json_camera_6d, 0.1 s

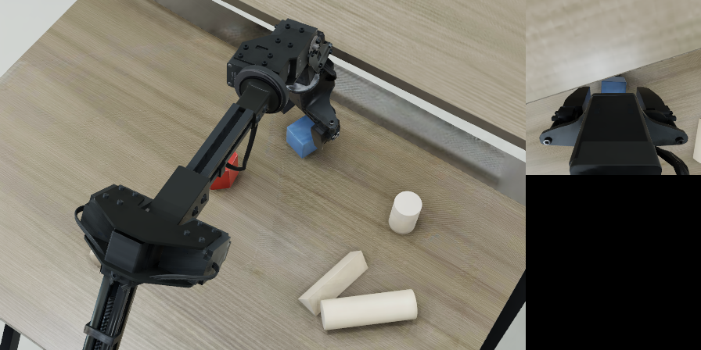R 47 -62 937, 12 39 91, 64 67 -37, 55. Camera 844, 0 -48 -88
{"arm": {"position": [0.047, -0.062, 0.937], "rotation": [0.757, -0.630, 0.176, 0.644, 0.670, -0.370], "gripper": 0.055}}

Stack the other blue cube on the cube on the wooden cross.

{"arm": {"position": [0.047, -0.058, 0.945], "rotation": [0.768, -0.617, 0.170, 0.630, 0.680, -0.376], "gripper": 0.056}}
